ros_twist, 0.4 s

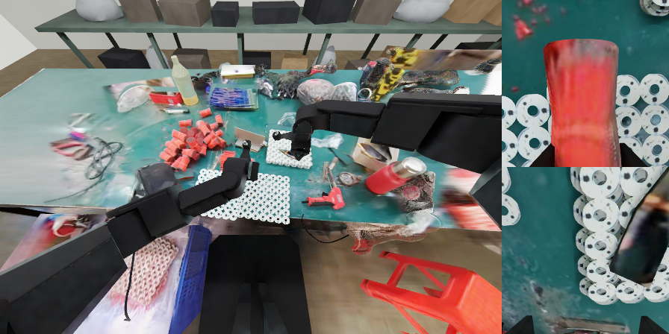R 573 -180 119, -4 -17 -98, 97 -23 0, 57. L 491 31 91, 40 -18 -90, -19 -98 11, 34. Base. Camera 220 23 598, 50 0 -86, 0 -100 0

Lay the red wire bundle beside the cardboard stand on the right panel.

right_twist: {linear: {x: 0.000, y: 0.000, z: 0.000}, angular: {x: 0.00, y: 0.00, z: 0.00}}
right_gripper: {position: 0.058}
left_twist: {linear: {x: -0.183, y: -0.124, z: -0.056}, angular: {x: 0.02, y: 0.00, z: -0.83}}
left_gripper: {position: 0.022}
cmd_vel: {linear: {x: 0.000, y: 0.000}, angular: {z: 0.000}}
